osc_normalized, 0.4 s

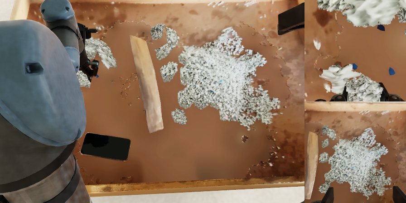R 380 -307 433, 49 0 -87, 1 -100 1, 88. L 558 195 21, 0 1 -100, -8 -100 -1, 46. Camera 67 6 767, 46 -6 -89, -7 -100 3

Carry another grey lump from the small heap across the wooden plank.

[0.000, 0.000, 0.000, 0.000, 0.000, 0.000, -1.00, -0.019, -0.030, 0.312, 0.000, 0.001, 0.006, 0.87]
